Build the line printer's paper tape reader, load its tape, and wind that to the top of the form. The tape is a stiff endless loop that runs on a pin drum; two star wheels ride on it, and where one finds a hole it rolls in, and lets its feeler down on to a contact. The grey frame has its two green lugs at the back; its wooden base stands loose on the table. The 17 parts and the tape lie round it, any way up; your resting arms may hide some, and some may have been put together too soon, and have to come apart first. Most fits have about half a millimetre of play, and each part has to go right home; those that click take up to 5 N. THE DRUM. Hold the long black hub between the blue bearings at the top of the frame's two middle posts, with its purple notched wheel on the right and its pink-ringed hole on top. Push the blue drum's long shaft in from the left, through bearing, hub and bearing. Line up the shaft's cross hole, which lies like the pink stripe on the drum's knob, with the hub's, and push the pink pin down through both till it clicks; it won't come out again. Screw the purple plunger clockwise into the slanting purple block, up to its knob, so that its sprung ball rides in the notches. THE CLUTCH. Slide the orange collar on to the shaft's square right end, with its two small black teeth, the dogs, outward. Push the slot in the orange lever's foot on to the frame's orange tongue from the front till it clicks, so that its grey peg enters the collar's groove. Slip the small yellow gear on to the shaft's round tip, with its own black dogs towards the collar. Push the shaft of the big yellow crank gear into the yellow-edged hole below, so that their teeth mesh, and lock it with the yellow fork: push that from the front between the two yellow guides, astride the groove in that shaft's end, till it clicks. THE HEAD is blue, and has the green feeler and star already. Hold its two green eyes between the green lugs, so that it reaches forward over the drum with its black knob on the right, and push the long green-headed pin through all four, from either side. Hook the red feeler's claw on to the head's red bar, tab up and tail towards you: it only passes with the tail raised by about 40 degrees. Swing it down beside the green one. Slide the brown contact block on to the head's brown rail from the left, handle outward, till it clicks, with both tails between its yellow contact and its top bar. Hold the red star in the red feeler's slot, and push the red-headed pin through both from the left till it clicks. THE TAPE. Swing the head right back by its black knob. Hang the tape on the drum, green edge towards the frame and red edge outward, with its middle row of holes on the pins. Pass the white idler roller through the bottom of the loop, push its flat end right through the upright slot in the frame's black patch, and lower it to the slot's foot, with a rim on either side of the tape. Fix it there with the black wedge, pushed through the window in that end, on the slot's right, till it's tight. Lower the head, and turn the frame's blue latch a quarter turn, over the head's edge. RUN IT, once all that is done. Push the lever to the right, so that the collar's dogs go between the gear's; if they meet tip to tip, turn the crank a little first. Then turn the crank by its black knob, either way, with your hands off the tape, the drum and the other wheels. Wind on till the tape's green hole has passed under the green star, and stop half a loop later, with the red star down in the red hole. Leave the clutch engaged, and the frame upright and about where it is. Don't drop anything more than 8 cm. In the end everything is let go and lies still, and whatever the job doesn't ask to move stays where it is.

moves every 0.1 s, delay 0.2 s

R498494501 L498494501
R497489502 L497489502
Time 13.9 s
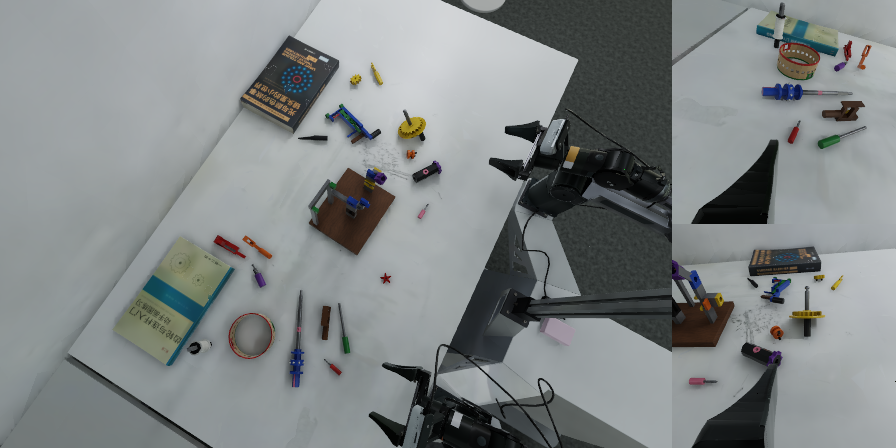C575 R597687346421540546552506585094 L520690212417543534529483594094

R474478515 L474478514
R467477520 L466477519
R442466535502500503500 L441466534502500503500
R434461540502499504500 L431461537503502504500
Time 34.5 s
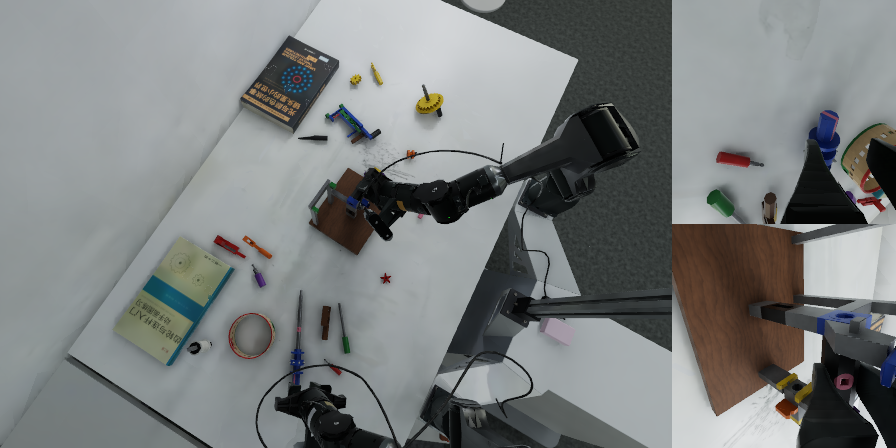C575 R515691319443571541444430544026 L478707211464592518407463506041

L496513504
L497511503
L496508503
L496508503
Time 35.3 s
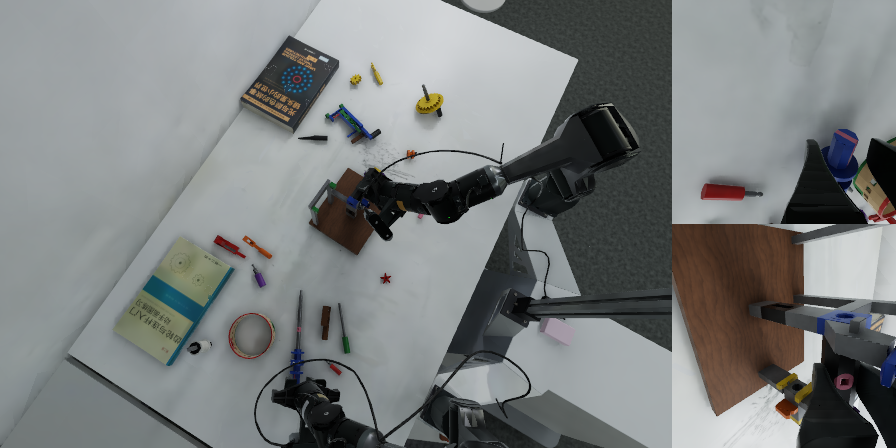C575 R515691319443571541444430544026 L476715212465592518407464507041

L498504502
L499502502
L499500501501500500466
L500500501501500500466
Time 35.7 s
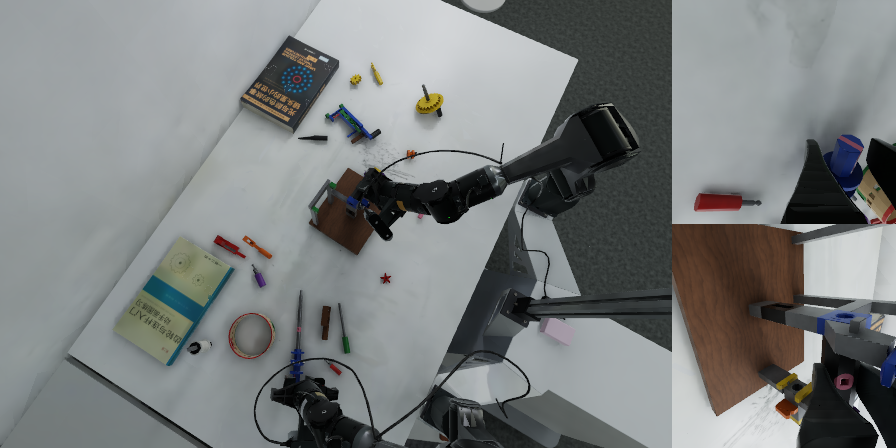C575 R515691319443571541444430544026 L475716212465592518407464507041

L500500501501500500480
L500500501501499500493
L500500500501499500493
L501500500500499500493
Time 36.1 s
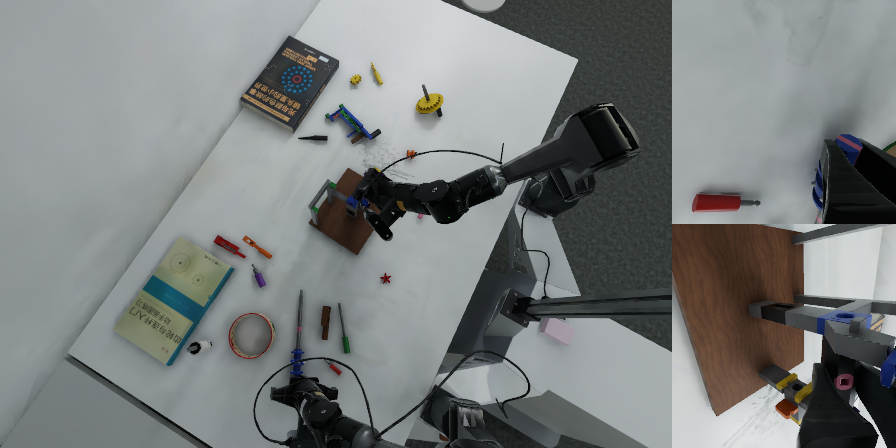C575 R515691319443571541444430544026 L475716213465592519407463507016

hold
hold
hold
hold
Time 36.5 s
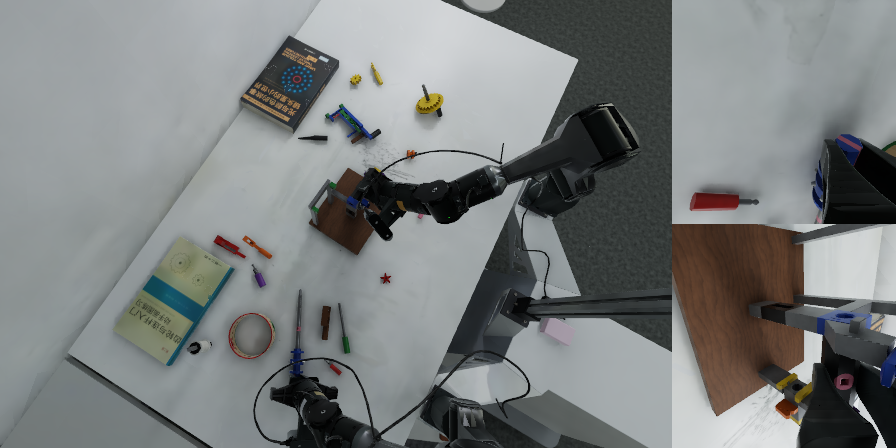C575 R515691319443571541444430544026 L475716213465592519407463506016

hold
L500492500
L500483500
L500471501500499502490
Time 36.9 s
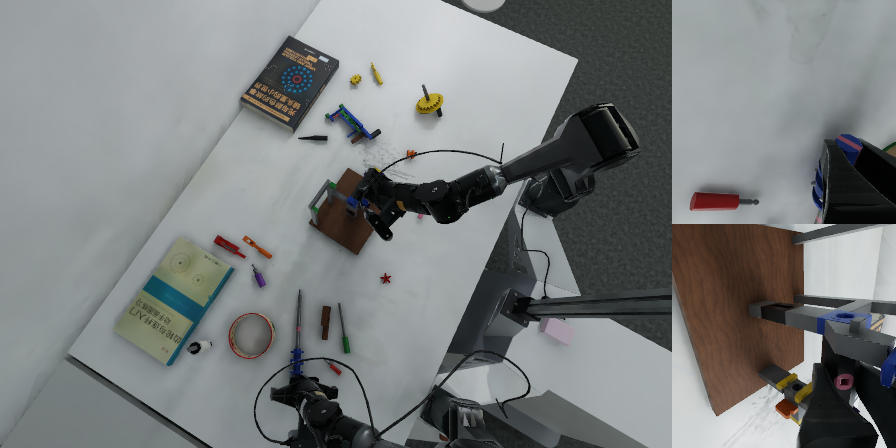C575 R515691319443571541444430544026 L475716213465592518407463506016

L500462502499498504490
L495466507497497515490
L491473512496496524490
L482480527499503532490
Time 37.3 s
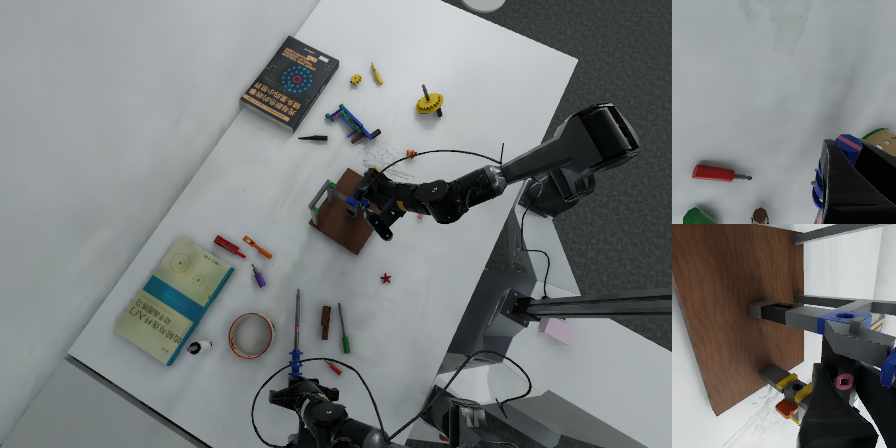C575 R515691319443571541444430544026 L475706214457589515411456505016

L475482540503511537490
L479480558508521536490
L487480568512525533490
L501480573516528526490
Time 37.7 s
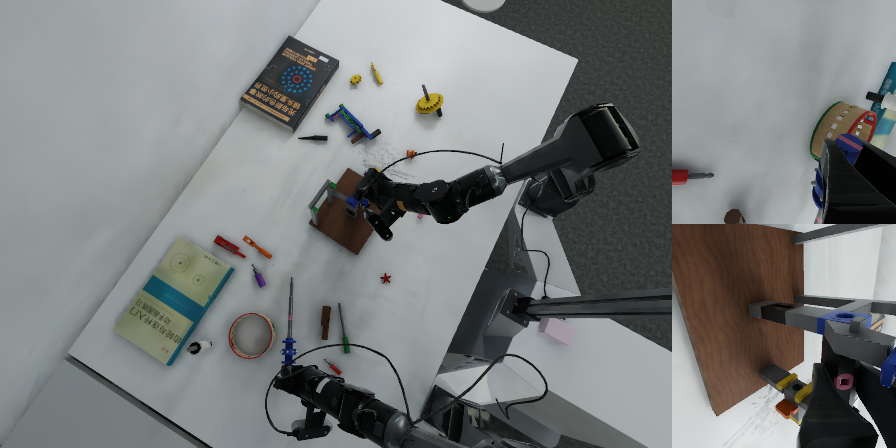C575 R515691319443571541444430544026 L469702227430567525434426513016

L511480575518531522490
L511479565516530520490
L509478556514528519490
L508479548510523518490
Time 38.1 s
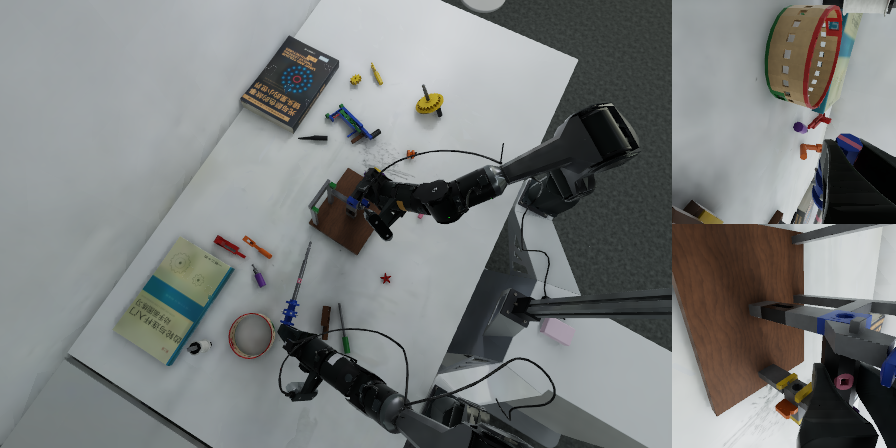C575 R515691319443571541444430544026 L472697249430543557458411516016

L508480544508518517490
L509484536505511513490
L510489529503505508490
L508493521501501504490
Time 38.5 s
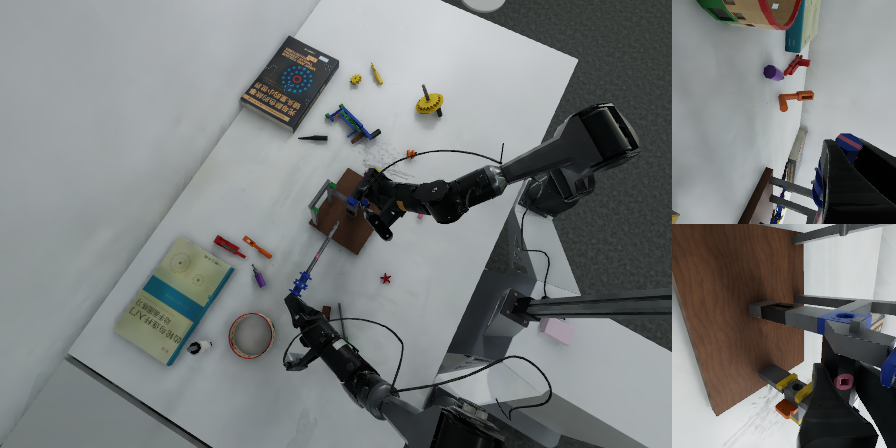C575 R515691319443571541444430544026 L476693263439528574475405516016

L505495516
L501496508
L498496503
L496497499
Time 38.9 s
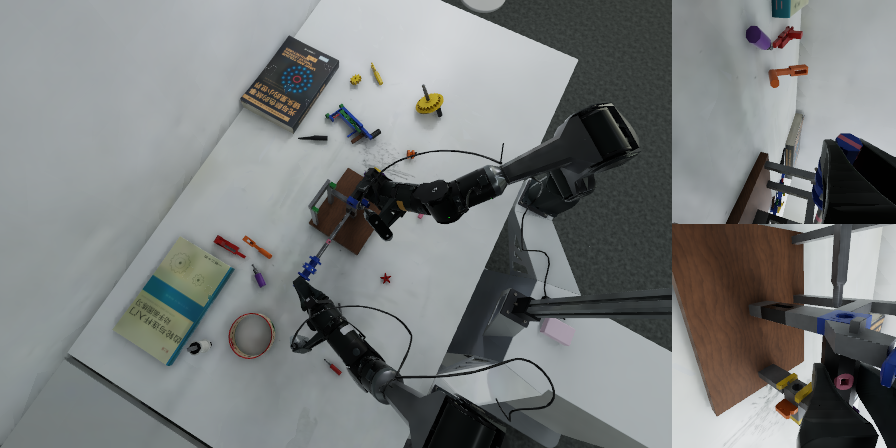C575 R515691319443571541444430544026 L479692268439527575476404515016

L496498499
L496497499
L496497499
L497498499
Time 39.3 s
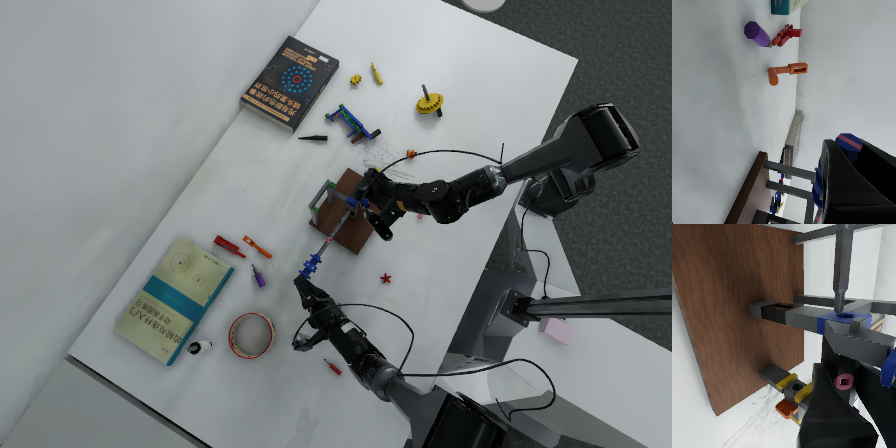C575 R515691319443571541444430544026 L479692268439527574476404515016

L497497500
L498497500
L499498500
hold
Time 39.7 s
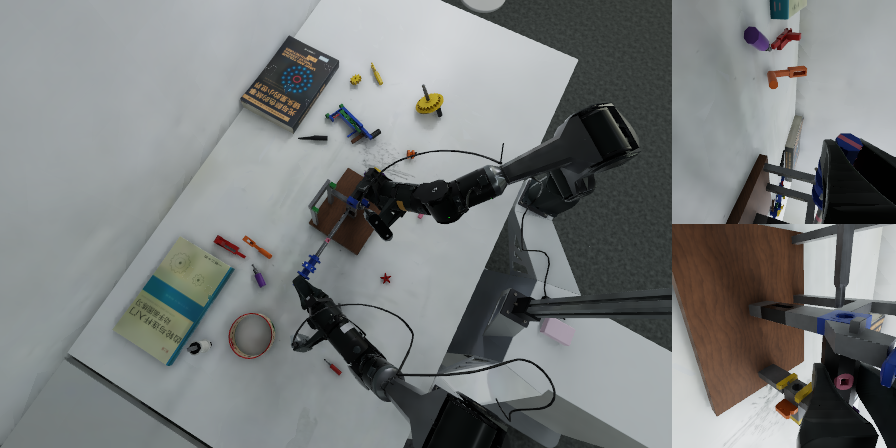C575 R515691319443571541444430544026 L478692268438527574477404515016

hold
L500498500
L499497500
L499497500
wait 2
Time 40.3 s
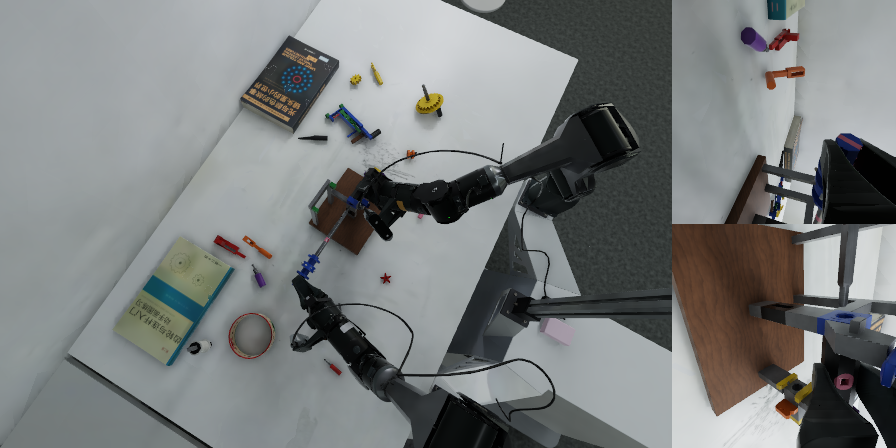C575 R515691319443571541444430544026 L478691268438526574477404515016

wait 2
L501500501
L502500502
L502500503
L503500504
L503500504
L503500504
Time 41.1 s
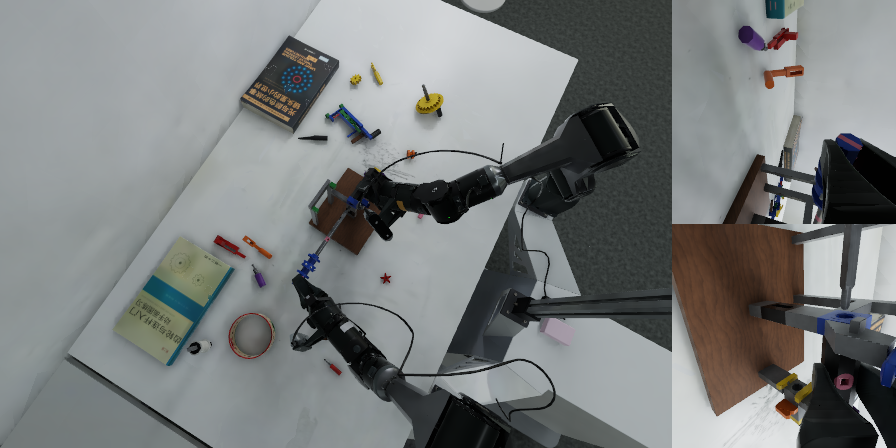C575 R515691319443571541444430544026 L478691268438526574477404515016

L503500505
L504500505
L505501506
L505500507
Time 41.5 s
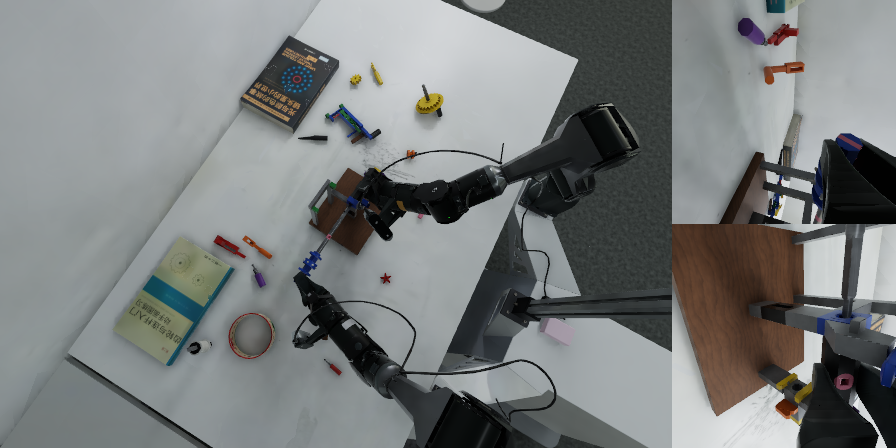C575 R515691319443571541444430544026 L479691270438526574477404515016

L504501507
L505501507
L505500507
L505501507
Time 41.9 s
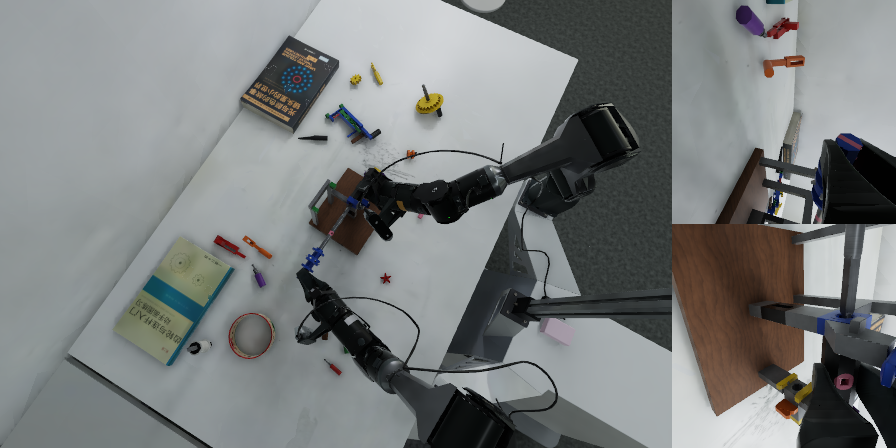C575 R515691319443571541444430544026 L481691272438526574477404515016

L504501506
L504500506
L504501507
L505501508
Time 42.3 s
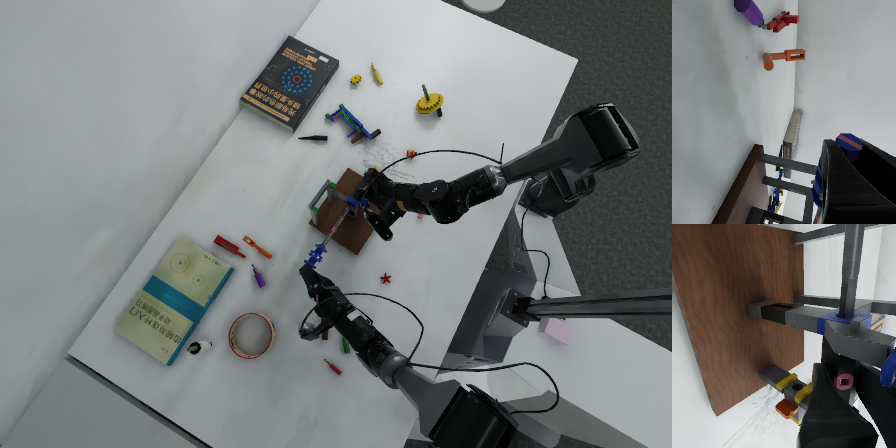C575 R515691319443571541444430544026 L482691274438526574477404515016

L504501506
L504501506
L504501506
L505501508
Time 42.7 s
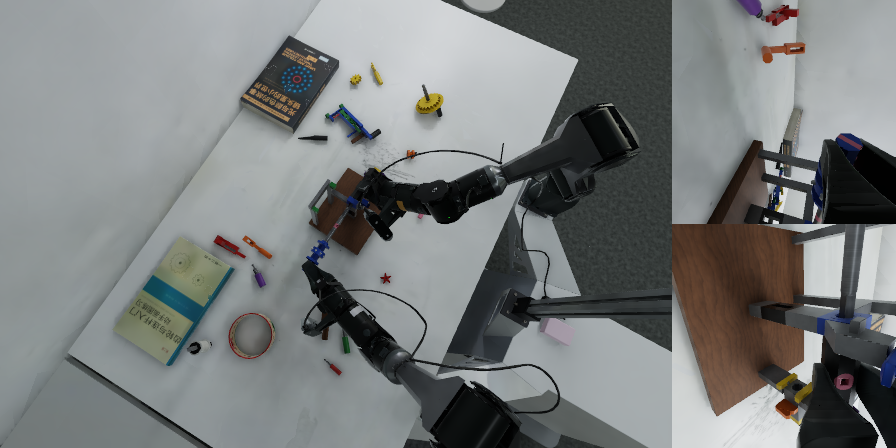C575 R515691319443571541444430544026 L484691276438526574477404515016

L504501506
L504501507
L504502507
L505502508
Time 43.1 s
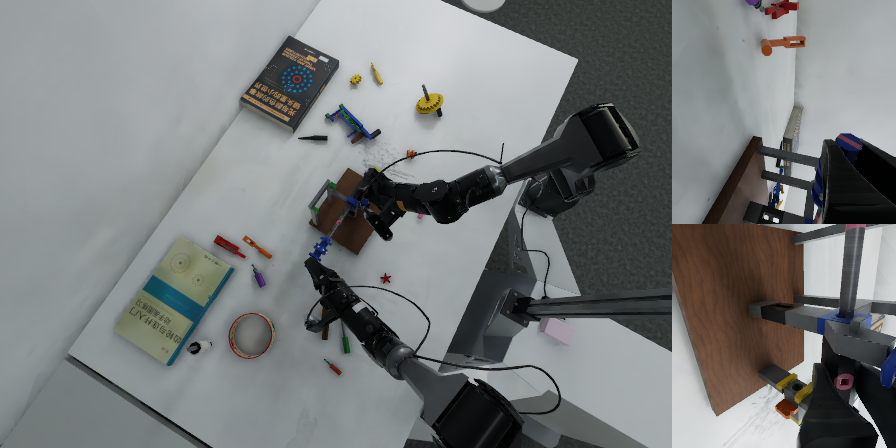C575 R515691319443571541444430544026 L485691278438526574477404515016

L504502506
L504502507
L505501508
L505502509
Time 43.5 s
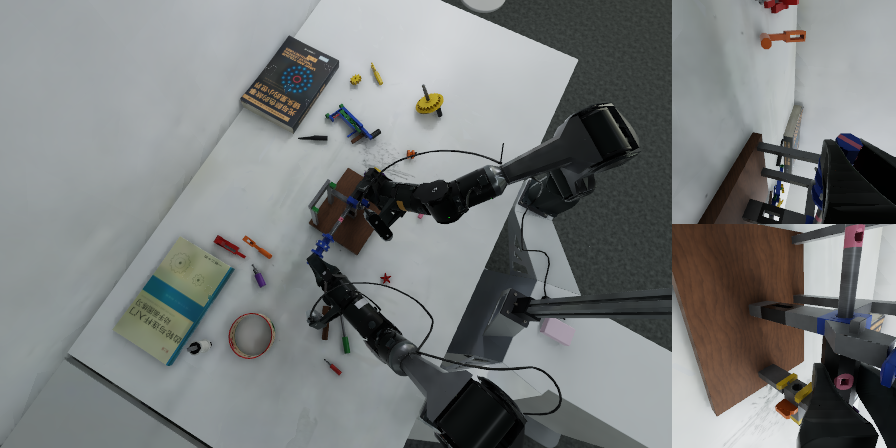C575 R515691319443571541444430544026 L486691280438526573478404516016

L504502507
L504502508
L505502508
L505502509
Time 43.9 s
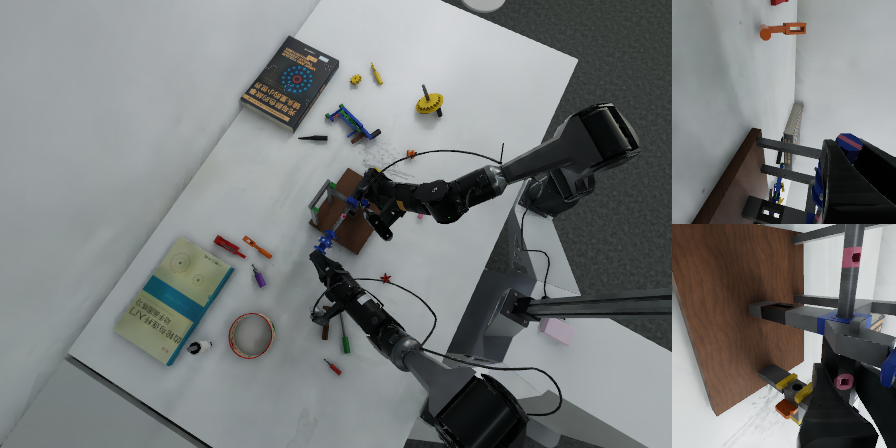C575 R515691319443571541444430544026 L488691282438527573478404516016

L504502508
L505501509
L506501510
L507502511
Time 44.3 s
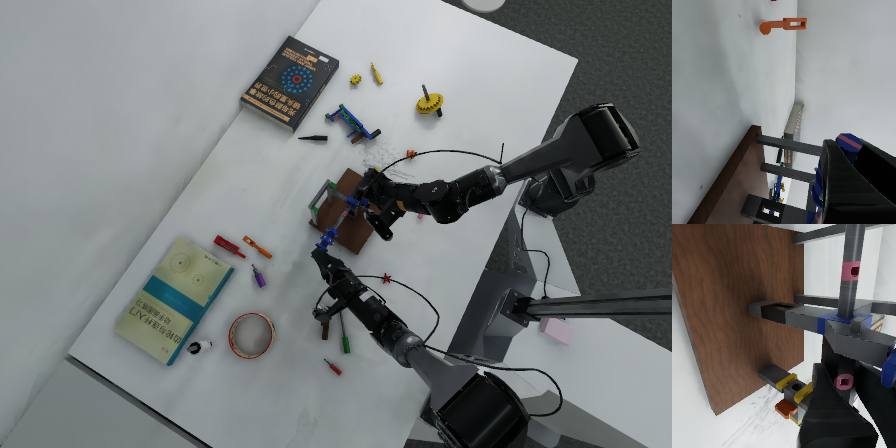C575 R515692319443571541443430543026 L489691283437527573478404516016

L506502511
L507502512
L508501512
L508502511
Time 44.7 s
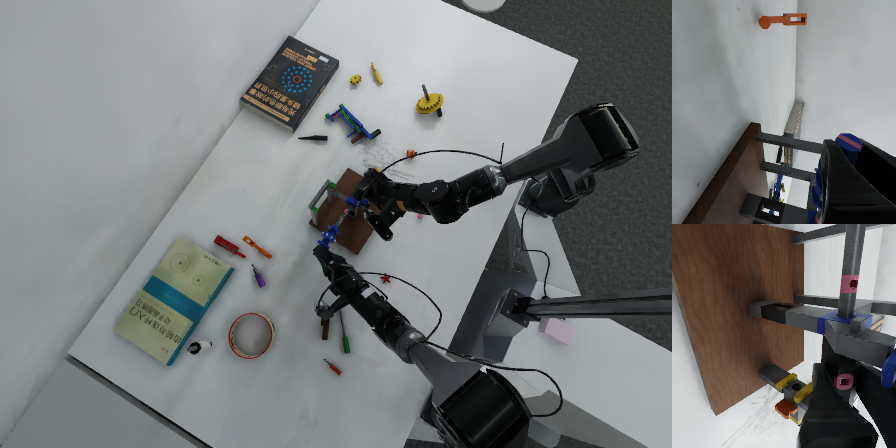C575 R515692319443571541443430544026 L490691286437527573478404516016

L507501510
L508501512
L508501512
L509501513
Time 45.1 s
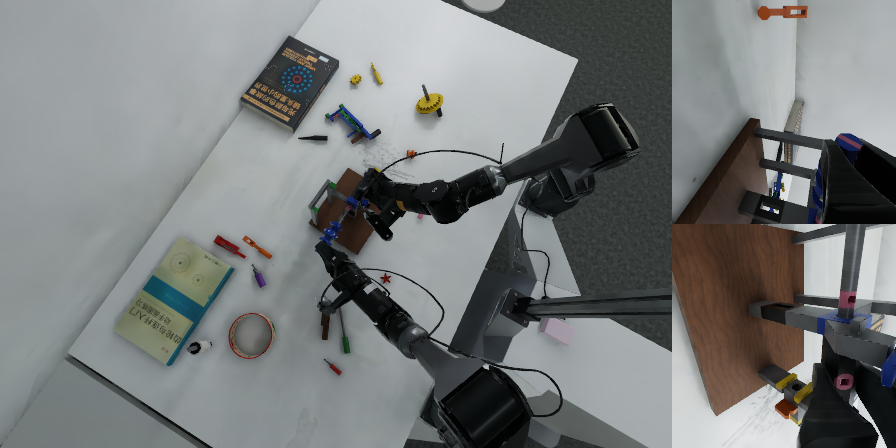C575 R515692319443571541443430544026 L491691287436527572478404516016

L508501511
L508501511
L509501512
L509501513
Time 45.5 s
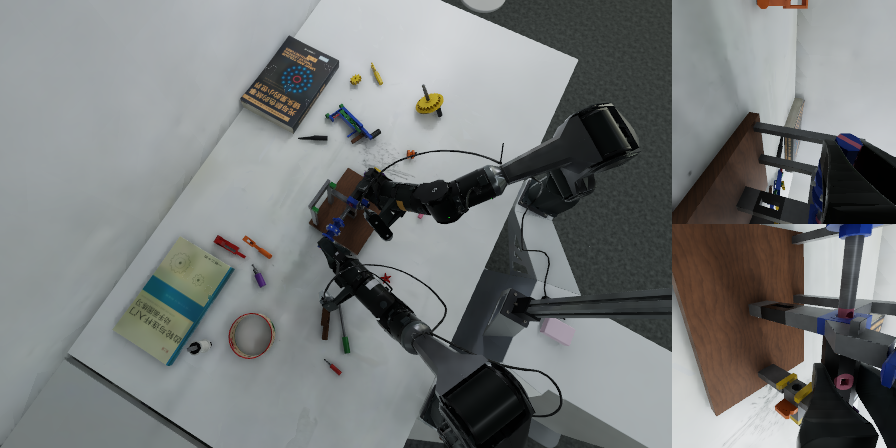C575 R515692319443571541444430544026 L492691289436527572478404516016

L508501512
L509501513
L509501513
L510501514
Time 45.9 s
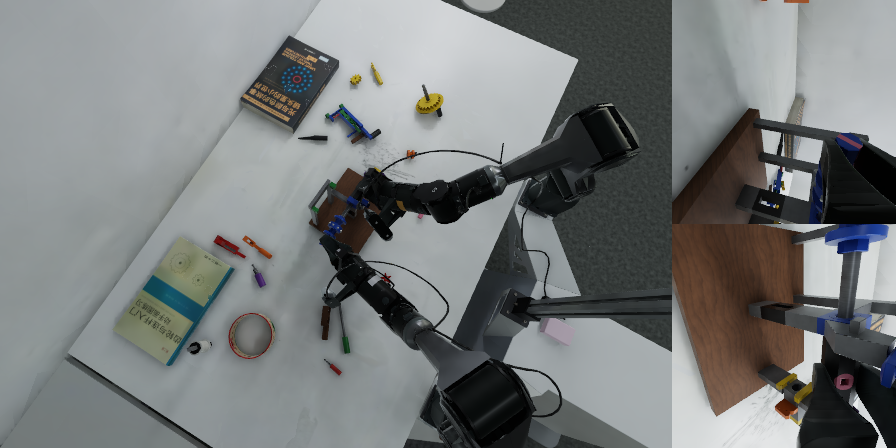C575 R515691319443571541444430544026 L493691290436527572477404516016

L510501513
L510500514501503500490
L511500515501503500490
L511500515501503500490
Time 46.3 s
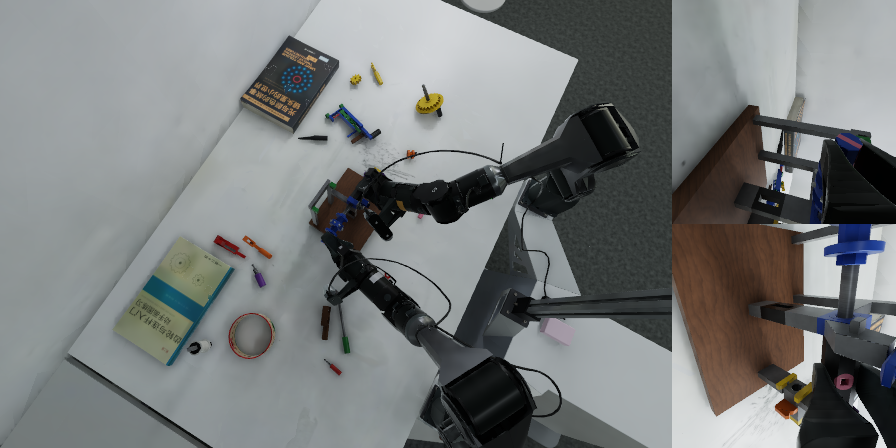C575 R515691319443571541444430544026 L494691292435527571477404516016

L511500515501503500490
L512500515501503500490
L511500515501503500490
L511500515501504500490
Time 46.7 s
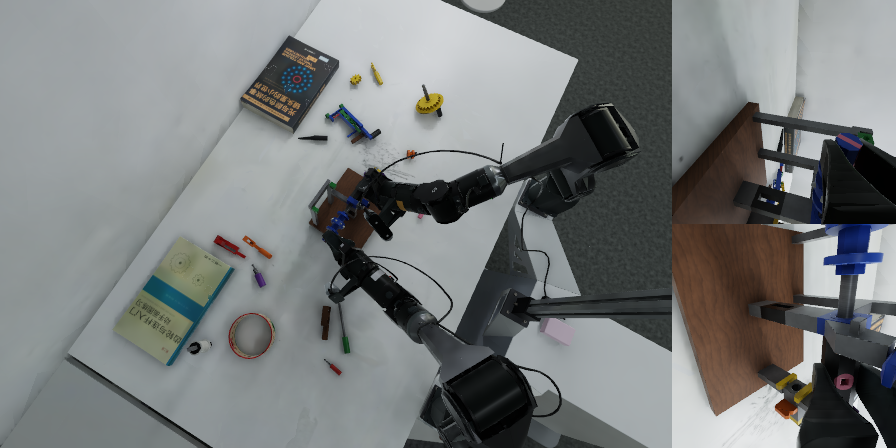C575 R515692319443571541443430543026 L495691293435527571477404516016

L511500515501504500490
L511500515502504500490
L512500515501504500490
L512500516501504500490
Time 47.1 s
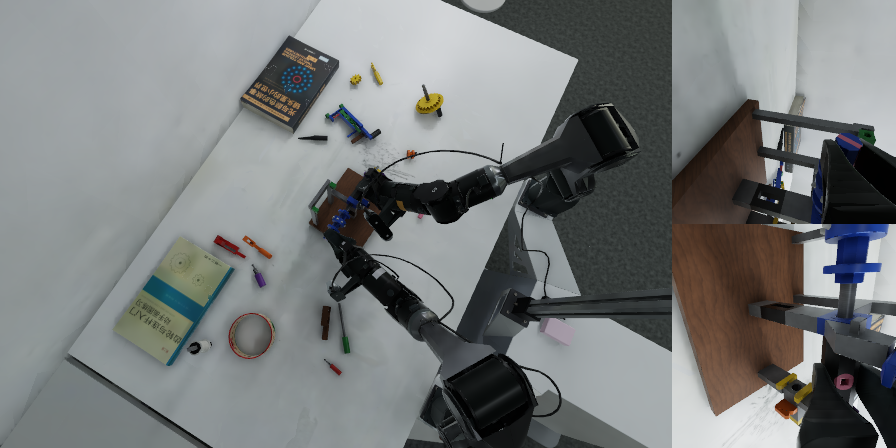C575 R515692319443571541443430544026 L495691294435527571477404516016

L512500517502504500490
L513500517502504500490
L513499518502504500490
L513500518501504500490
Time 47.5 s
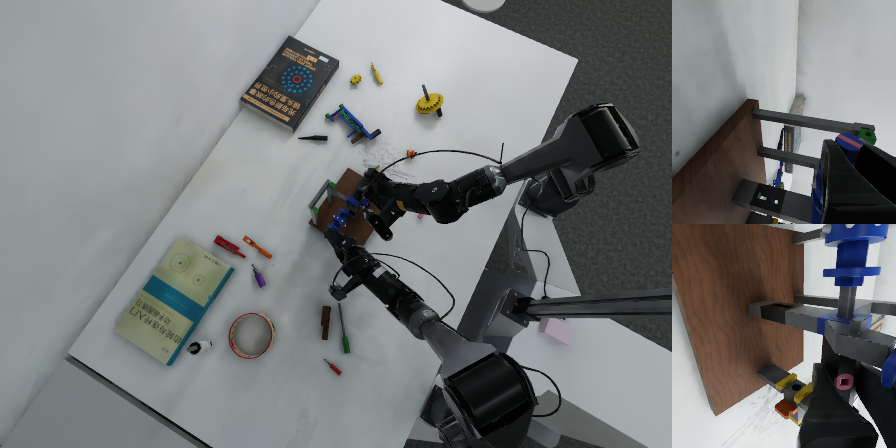C575 R515692319443571541443430543026 L496691294434527570477404515016

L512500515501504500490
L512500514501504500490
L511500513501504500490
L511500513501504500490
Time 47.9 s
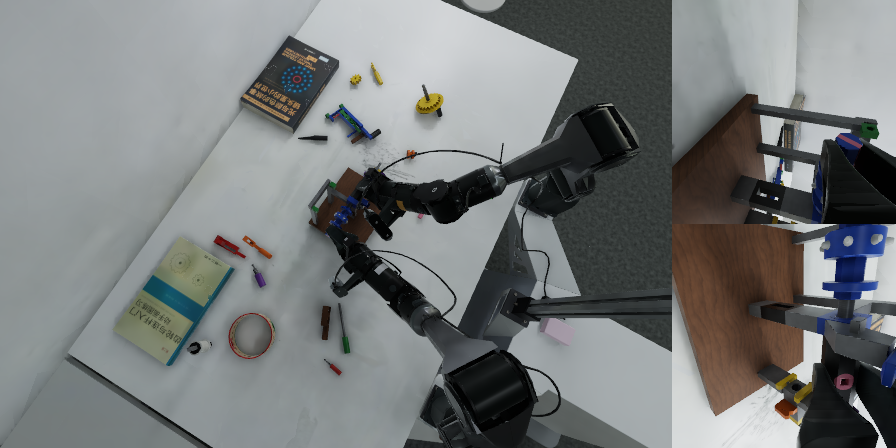C575 R515691319443571541444430544026 L497691296434527570477404515016

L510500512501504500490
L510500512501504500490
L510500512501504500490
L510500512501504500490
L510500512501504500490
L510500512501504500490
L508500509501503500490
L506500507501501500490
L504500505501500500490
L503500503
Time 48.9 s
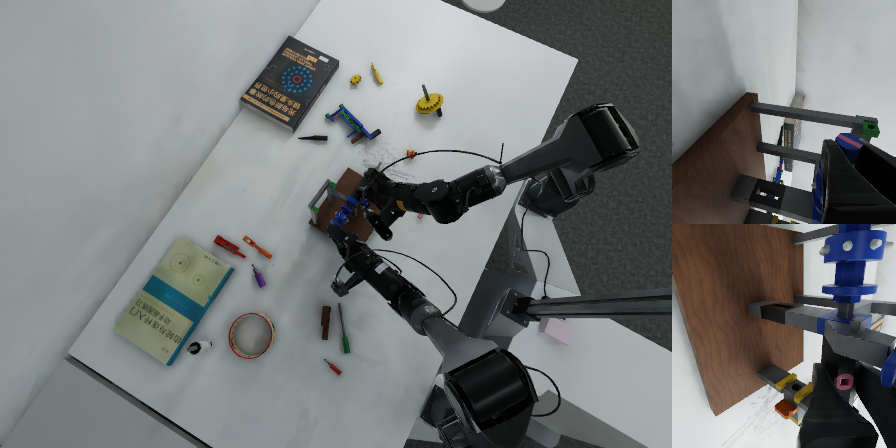C575 R515691319443571541444430544026 L497691296434527570477404515016

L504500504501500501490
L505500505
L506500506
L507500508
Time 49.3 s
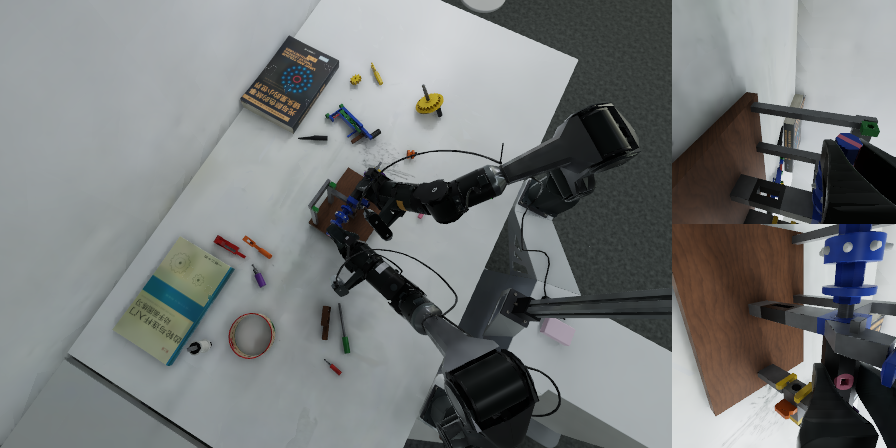C575 R515691319443571541443430544026 L497691296433527570478404515016

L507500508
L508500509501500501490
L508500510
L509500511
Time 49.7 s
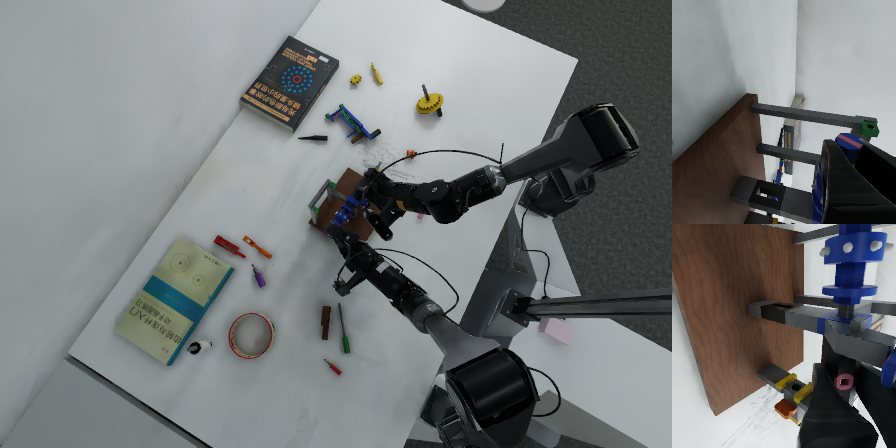C575 R515692319443571541443430543026 L497691296432527568478404515016

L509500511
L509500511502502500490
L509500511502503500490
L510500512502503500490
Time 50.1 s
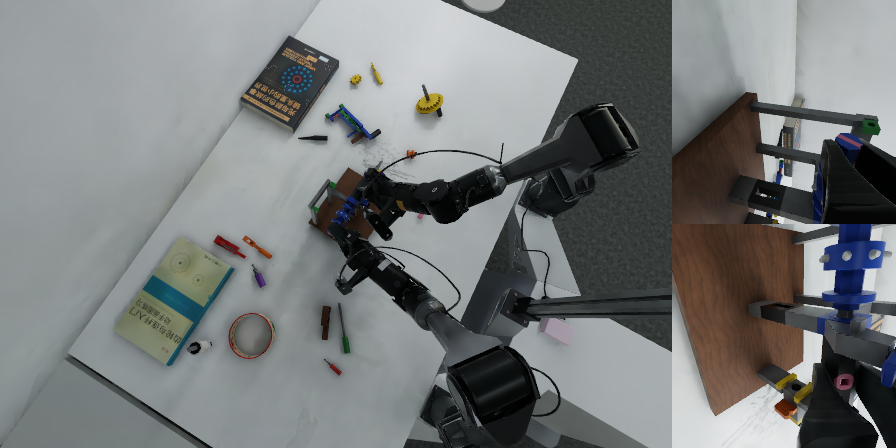C575 R515691319443571541443430543026 L497691297431526568478404515016

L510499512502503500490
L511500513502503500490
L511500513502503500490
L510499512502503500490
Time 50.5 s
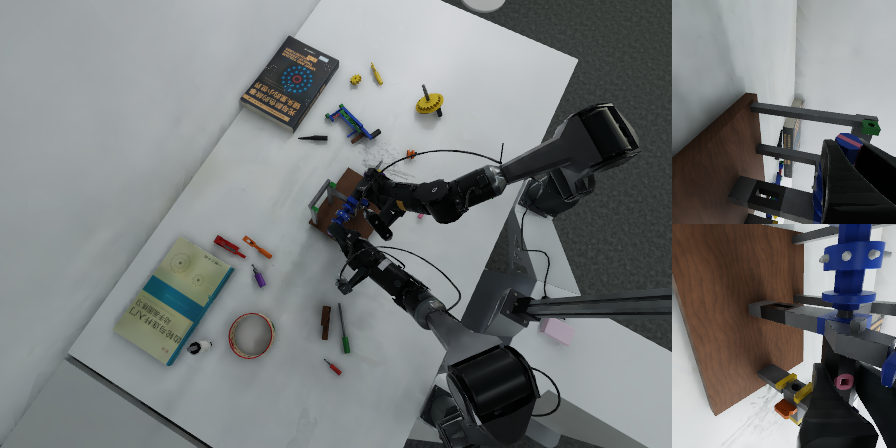C575 R515691319443571541443430543026 L497691297431526567478404515016

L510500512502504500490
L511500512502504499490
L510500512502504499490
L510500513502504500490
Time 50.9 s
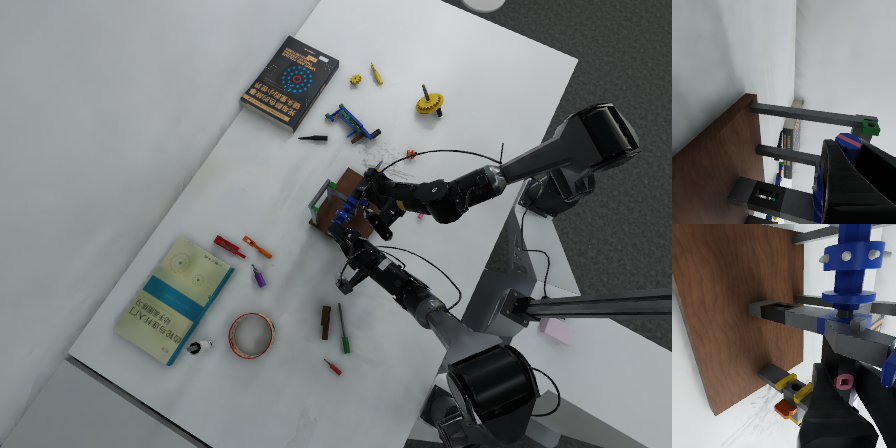C575 R515691319443571541443430543026 L497691297430526567478404515016

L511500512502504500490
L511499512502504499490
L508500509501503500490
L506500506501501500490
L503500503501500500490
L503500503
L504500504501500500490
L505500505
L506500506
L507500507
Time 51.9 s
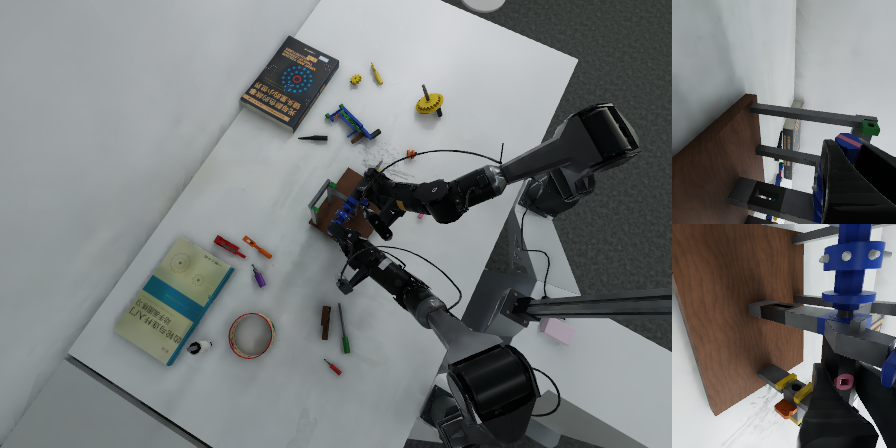C575 R515691319443571541443430543026 L497691297430526566478404515016

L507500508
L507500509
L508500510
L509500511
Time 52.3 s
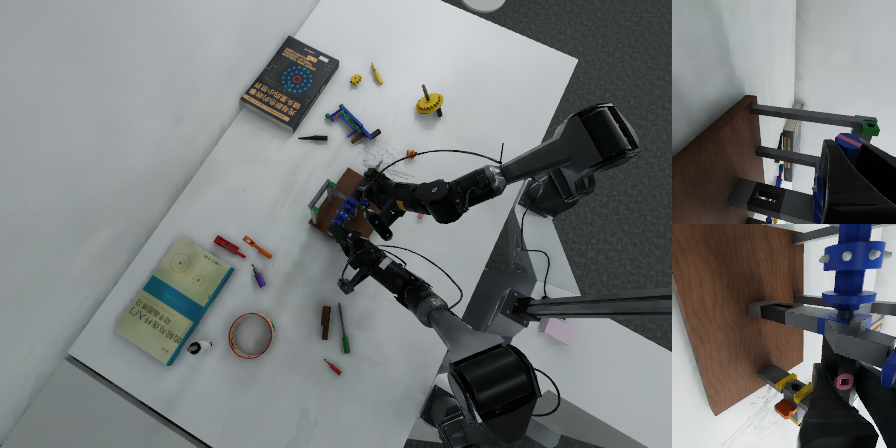C575 R515691319443571541443430543026 L497691297429526565478404515016

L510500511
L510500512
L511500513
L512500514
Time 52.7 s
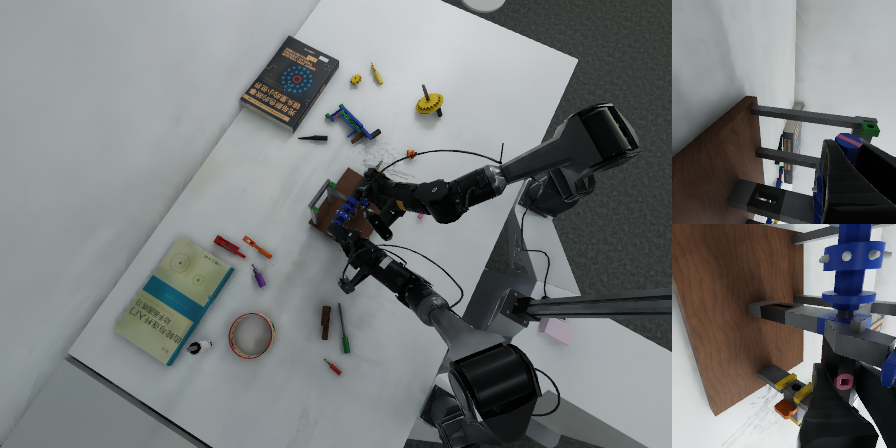C575 R515691319443571541444430544026 L497691297428526564478404515016

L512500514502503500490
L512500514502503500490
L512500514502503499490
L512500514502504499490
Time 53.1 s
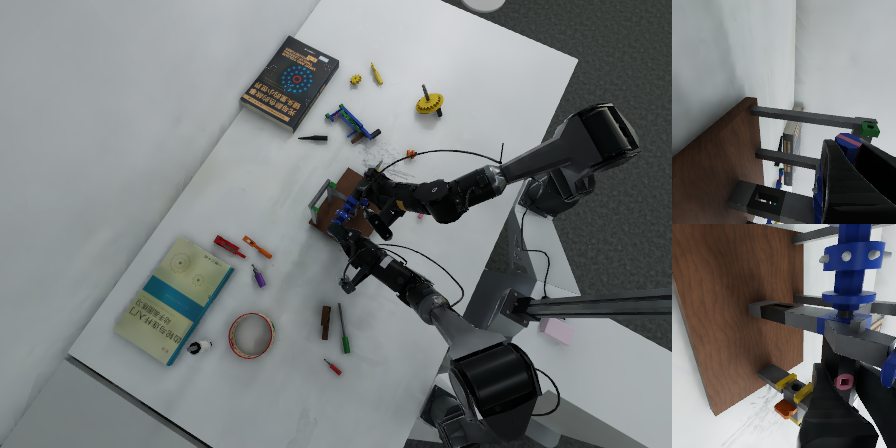C575 R515691319443571541444430544026 L497691297427526563478404515016

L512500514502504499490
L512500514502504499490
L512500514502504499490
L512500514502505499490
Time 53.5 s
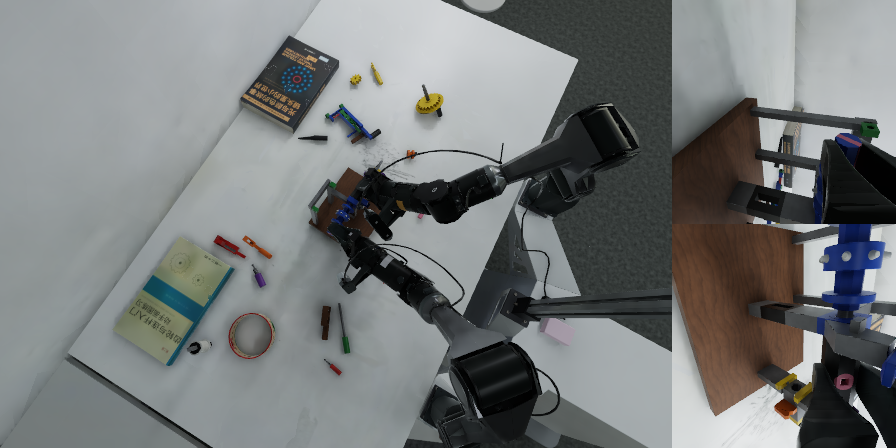C575 R515691319443571541444430544026 L497691297427526563478404515016

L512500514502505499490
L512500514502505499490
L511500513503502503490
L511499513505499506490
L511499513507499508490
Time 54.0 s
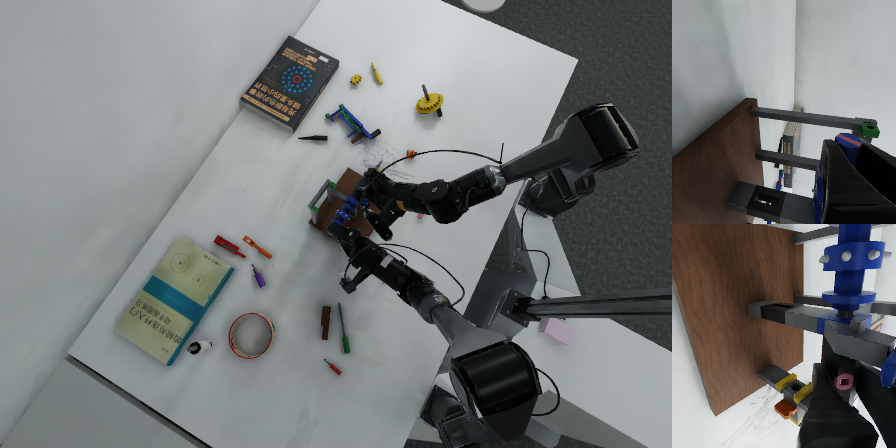C575 R515691319443571541444430543026 L497691297425525562480403514016

L511499513507501509490
L511499513506503507490
L511499513505505505490
L512499513503506503490
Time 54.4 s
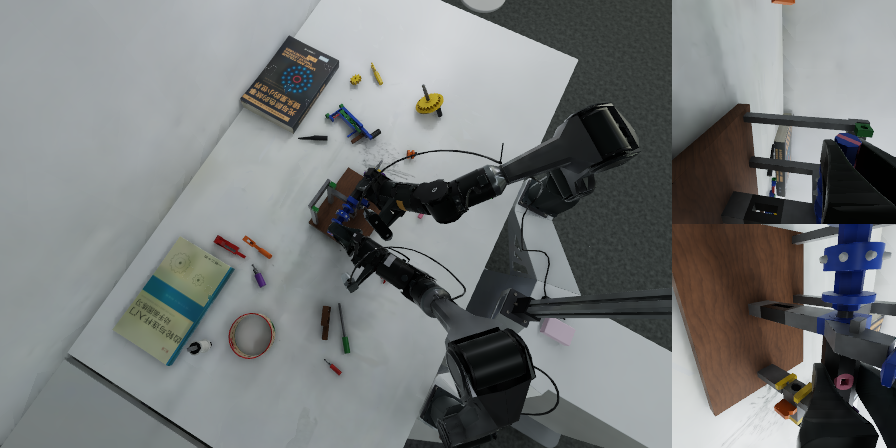C575 R515691319443571541444430543026 L497691297421515559487401509016

L512500513502506502490
L512500512501506501490
L512500512501506501490
L512500512501506501490
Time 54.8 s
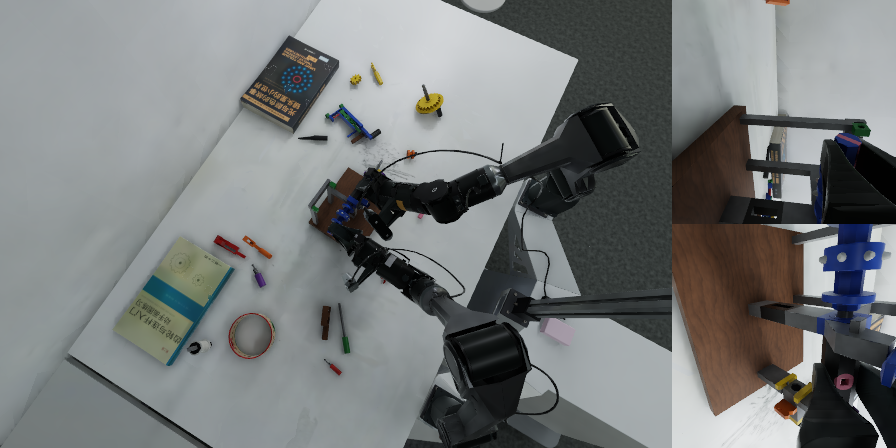C575 R515691319443571541444430544026 L497691297421513560489401507016

L512500512501506501490
L512500512501506501490
L511500512501506501490
L512500512501506501490
L512500512501506501490
L511500512501506501490
L512500512501506501490
R500500500499500498490 L512500512501506501490
R500500500498500496490 L512500512501506501490
R500499499497499494490 L512500512501506501490
R499499498496499493490 L512500512501506501490
R499499499497499494490 L512500512501506501490
R499499499498499495490 L512500512501506501490
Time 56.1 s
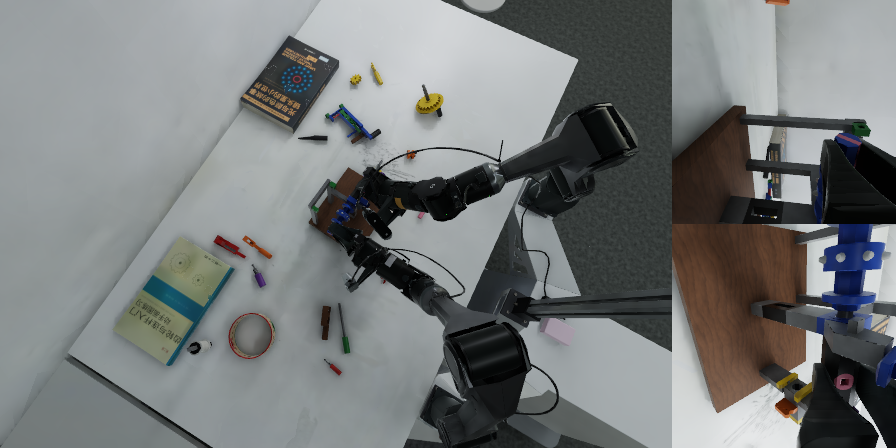C575 R515691319447575539440434546026 L497691297421513560489401507016

R499499499499499496490 L512500512501506501490
R499499499499499496490 L512500512501506501490
L512500512501506501490
L512499512501506501490
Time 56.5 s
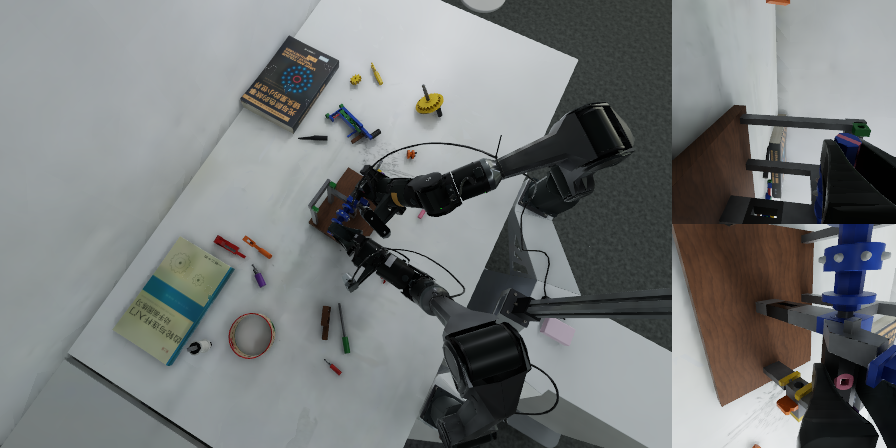C575 R515691319451579537437439547026 L497691297421513560489401507016

L512499512500506502490
L512500512500506501490
L511500510500502501490
L510500508500499500490
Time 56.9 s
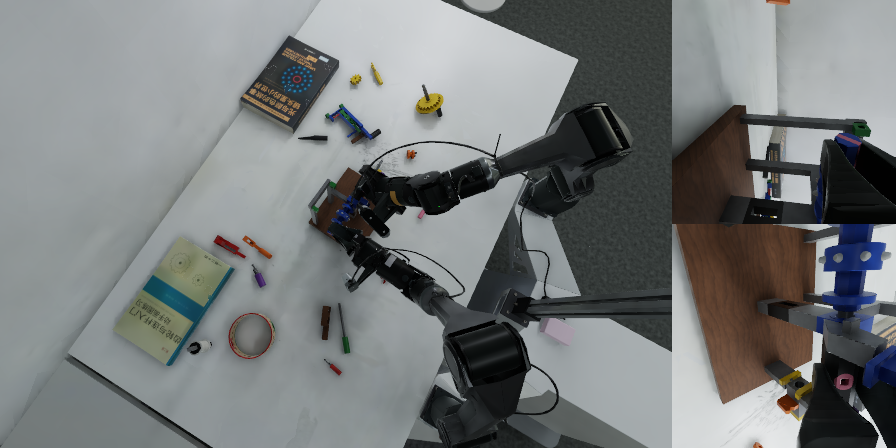C575 R515691319452579537436439548026 L497691297421513560489401507016

L510500508
L510500509
L510500509
L510500509500503501490
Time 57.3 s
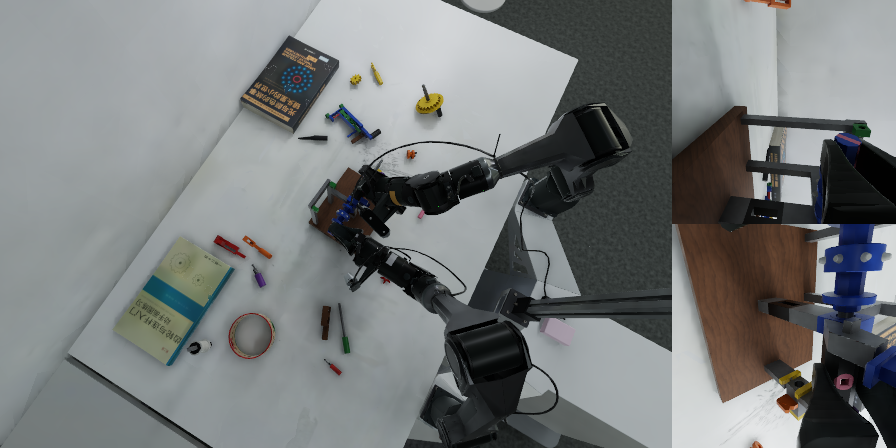C575 R515691319452580537436440547026 L497691297419513557488401506016

L510500508500503501490
L509500508500503500490
L508500507
L508500506
